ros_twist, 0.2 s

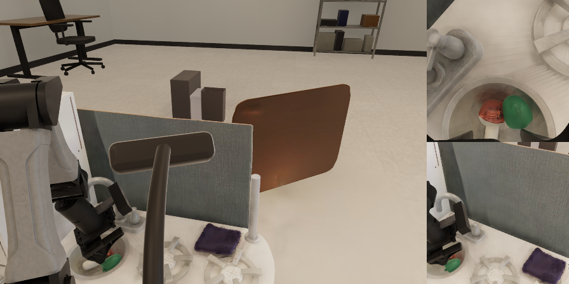R 284 145 15, 36 -19 -91, -69 -71 -13, 65. Camera -190 -291 616, 86 23 -45, 25 -97 0

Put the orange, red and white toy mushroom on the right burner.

twist: {linear: {x: 0.016, y: -0.002, z: -0.076}, angular: {x: 0.02, y: -0.02, z: 0.06}}
gripper: {position: 0.066}
